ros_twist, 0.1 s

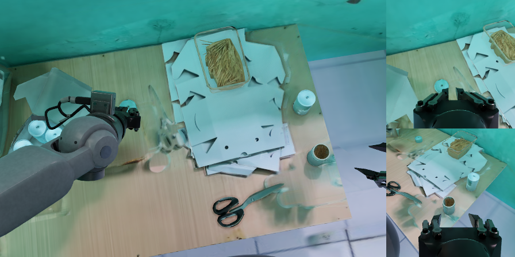R 368 -334 141, 45 46 -77, 71 -70 0, 59. L 560 163 111, 50 -18 -85, -26 -96 4, 15. Camera 170 70 1128, 30 -4 -95, -14 -99 0

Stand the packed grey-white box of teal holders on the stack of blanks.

right_twist: {linear: {x: 0.000, y: 0.000, z: 0.000}, angular: {x: 0.00, y: 0.00, z: 0.00}}
right_gripper: {position: 0.060}
left_twist: {linear: {x: -0.053, y: 0.120, z: -0.005}, angular: {x: 0.06, y: 0.05, z: -0.23}}
left_gripper: {position: 0.016}
